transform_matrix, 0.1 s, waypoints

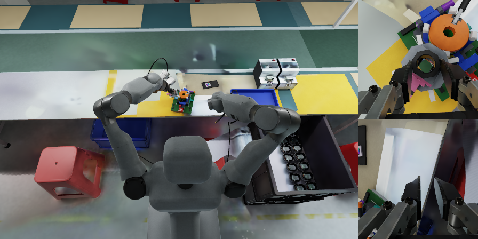R 508 -241 172, 41 -15 -90, -90 -24 -37, 20. L 654 55 151, 37 -33 -87, -68 -74 -1, 33. Camera -160 26 1257, 47 -1 -88, -2 -100 0
right matrix: 0.164 -0.898 0.409 0.508 -0.958 -0.244 -0.153 -0.241 0.237 -0.367 -0.900 0.172; gripper: 0.020
left matrix: 0.640 -0.675 0.366 0.654 -0.590 -0.737 -0.328 0.055 0.492 -0.006 -0.871 0.151; gripper: 0.033

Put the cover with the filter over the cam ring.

right matrix: 0.162 -0.899 0.406 0.508 -0.958 -0.243 -0.154 -0.241 0.237 -0.364 -0.901 0.172
left matrix: 0.661 -0.648 0.378 0.660 -0.566 -0.762 -0.316 0.018 0.492 -0.005 -0.870 0.150; gripper: 0.017
